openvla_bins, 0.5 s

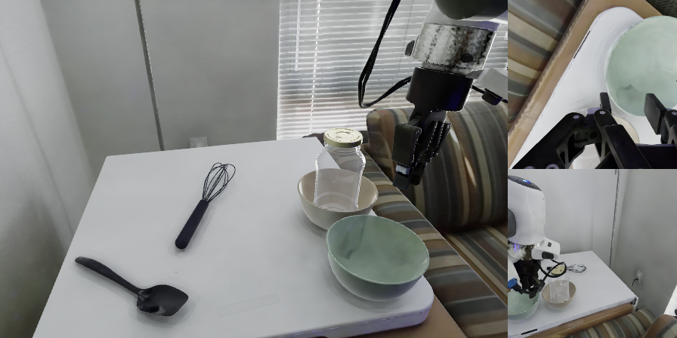R 238 16 532, -13 92 36, -74 15 -65, 39. Camera 447, -2 -86 -51

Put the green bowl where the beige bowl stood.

130 140 133 128 124 127 115
